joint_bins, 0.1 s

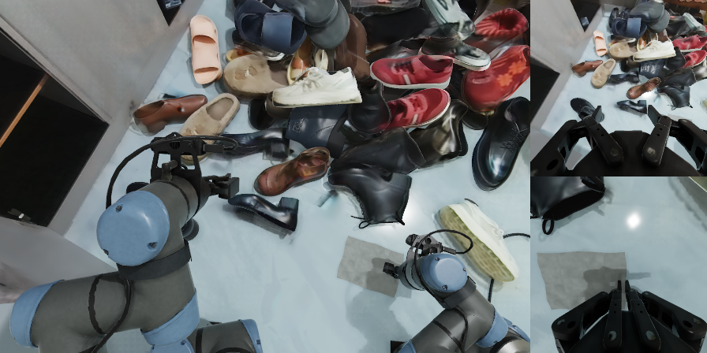R joints -48 -66 -158 -46 90 56, 243 -260 19, 0 0 -100, -24 -97 0, 8. L joints -75 -55 -111 -76 82 11, 380 230 423, 48 -1 -88, 1 -100 2, 88. Camera 195 54 1072, 29 9 -95, 9 -99 -6

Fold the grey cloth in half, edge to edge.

129 132 130 122 128 129 0 128 128 128 128 128 128 255
